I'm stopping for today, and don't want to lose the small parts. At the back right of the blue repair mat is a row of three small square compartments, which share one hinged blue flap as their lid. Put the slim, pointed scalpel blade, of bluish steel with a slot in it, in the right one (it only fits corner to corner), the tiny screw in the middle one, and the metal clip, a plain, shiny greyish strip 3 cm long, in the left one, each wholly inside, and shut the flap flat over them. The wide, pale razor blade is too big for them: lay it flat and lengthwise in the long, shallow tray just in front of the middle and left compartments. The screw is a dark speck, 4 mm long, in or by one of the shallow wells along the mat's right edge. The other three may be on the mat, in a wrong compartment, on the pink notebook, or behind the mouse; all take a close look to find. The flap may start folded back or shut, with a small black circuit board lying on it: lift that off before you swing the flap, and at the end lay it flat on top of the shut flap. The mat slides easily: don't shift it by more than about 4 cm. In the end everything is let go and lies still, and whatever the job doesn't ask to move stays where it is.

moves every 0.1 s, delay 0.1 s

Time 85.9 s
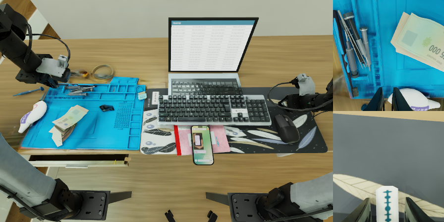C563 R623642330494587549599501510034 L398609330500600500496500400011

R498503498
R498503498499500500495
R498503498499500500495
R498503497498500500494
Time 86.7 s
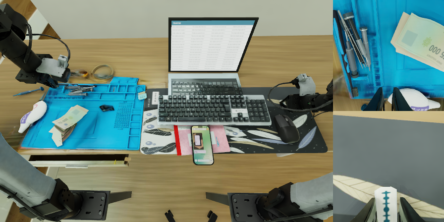C563 R624642330494587550599501510023 L398609330500600500496500400011

R499503496498500500494
R499503496498500500494
R499503496498500500495
R499503496498500500495
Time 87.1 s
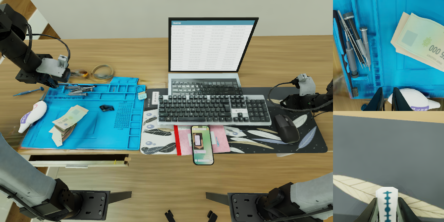C563 R624642330494587550599501510019 L398609330500600500496500400011

R499503497498500500507
R499503497
R499502497
R499502498
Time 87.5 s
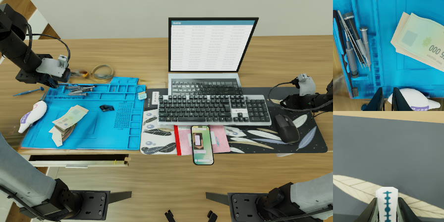C563 R624642330494587550599501510020 L398609330500600500496500400011

R499502498
R499502498
R499502498
R499502498
R499493498497500502500
R499484498495500503500
R499475498493500504500
R501467502494500504500
R500458508498499503500
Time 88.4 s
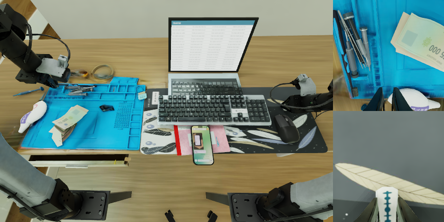C563 R622641327491591541599505510020 L398609330500600500496500400011

R499453512500498503500
R484449513505495501500
R471445514509492499500
R457442514514489497500
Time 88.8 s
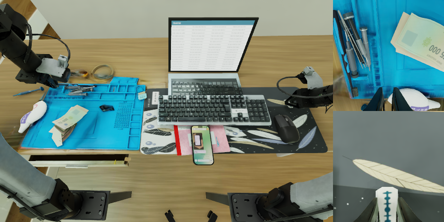C563 R618632326486593533599510512020 L398609330500600500496500400011

R453439516519488495500
R454448516519489496500
R456458518518489498500
R460464520518490499500
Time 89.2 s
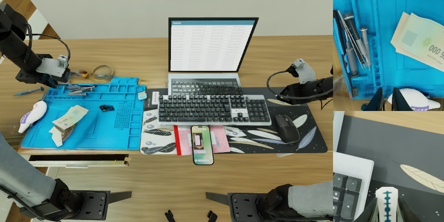C563 R603622326485591538596505527020 L398609330500600500496500400011

R459469522517490501500
R458470523517490502500
R456471524517490502500
R455472524517490503500
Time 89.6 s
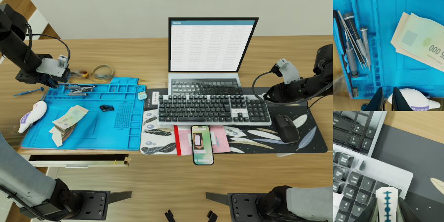C563 R591621326480590539593504537020 L398609330500600500496500400011

R454471523517490504500
R454470524517491504500
R453470524517491505500
R452471524517491506500
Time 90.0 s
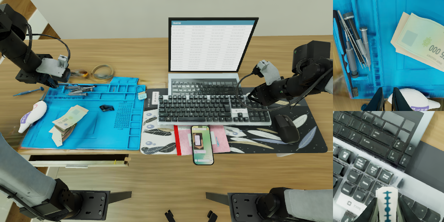C563 R576622326475589538588504548020 L398609330500600500496500400011

R453471524517491506500
R452470524516491507500
R450469524516490507500
R449470524516490508500
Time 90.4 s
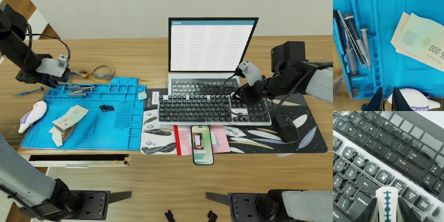C563 R562622327469587538582504558020 L398609330500600500496500400011

R448471524515490508500
R448473524514490509500
R447474525513490509500
R446473526513490510500
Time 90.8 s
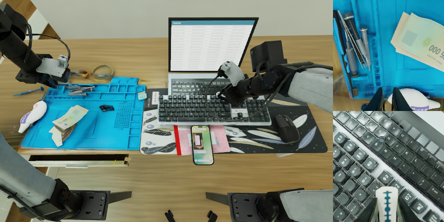C563 R547623327463586535573504568020 L398609330500600500496500400011

R445469528514490510500
R444467529515490511500
R443467528514490511500
R441468527514489512500
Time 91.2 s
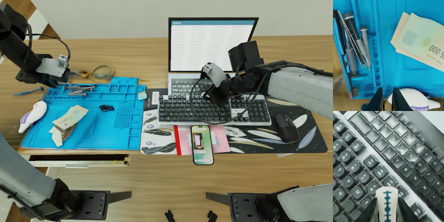C563 R533623328458585532565504576020 L398609330500600500496500400011

R441468526513489512500
R440468525513489513500
R439467525512489513500
R439467524512489514500
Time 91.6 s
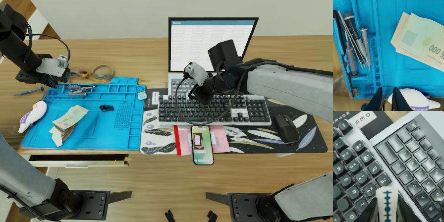C563 R520624330453583529557504582020 L398609330500600500496500400011

R438467523511489514500
R438467521511489514500
R437467520510488514500
R437467520510488514500
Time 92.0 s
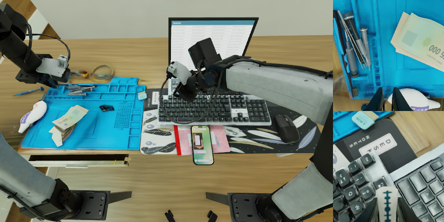C563 R506624332447581525547504588020 L398609330500600500496500400011

R437468519509488514500
R438469516508488514500
R438472514508487514500
R438474512507486513500
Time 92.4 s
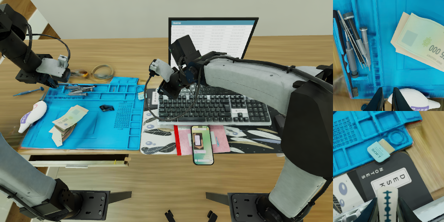C563 R488624335440577520537504593020 L398609330500600500496500400011

R439475511507486513500
R439476510507486513500
R440476508506486513500
R440477508506486513500
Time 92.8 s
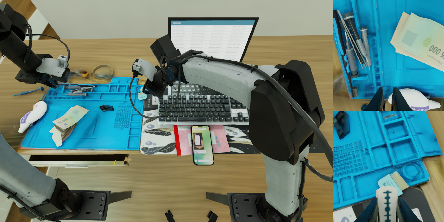C563 R473625336435575514525504597020 L398609330500600500496500400011

R440478507506486513500
R441479506505486513500
R442479504504486513500
R457478503504489512500
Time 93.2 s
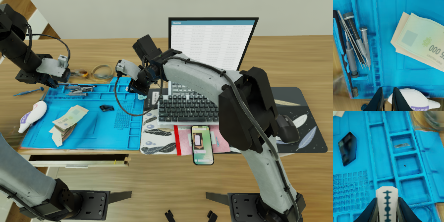C563 R459627338431572509516503599020 L398609330500600500496500400011

R465483500503490510500
R470487500502491509500
R468487503503491510500
R475492500502493510500
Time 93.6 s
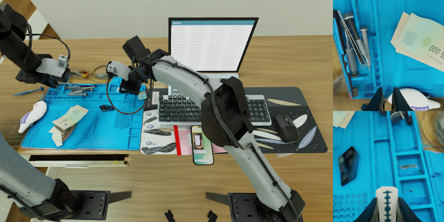C563 R450630340429570504508503600020 L398609330500600500496500400011

R482494497501494508500
R486491498502495508500
R485486501503496509500
R485485502503496510500
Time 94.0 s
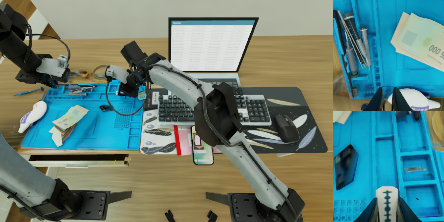C563 R449634338430571501506505600020 L398609330500600500496500400011

R485484502504496510500
R485487502504496510500
R485489503504497510500
R484487504504497510500
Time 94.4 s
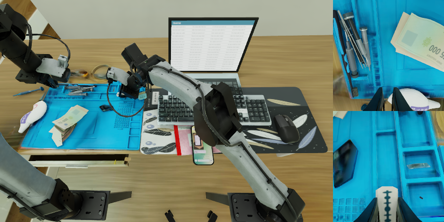C563 R449637338430572500506506600020 L398609330500600500496500400011

R483483505505497511500
R483479505505497511500
R484479505505497511500
R484478504504497510500
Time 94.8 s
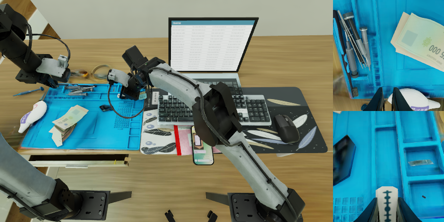C563 R449639338430572500506506600020 L398609330500600500496500400011

R484478504504497510500
R484477504504497510500
R485478504504497510500
R488481504504498508500
